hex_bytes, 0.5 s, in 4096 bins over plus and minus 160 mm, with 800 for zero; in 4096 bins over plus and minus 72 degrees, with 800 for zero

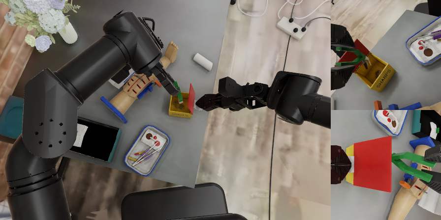R 134 834 280, -64 76 9, 15 0 99, 0. L 27 718 298, 52 81 -26, -27 44 86, 35. Camera 901, 0 96 29, 100 0 0

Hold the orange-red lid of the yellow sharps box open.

800800800800800800FFF8038087C97FA7F580DAFE
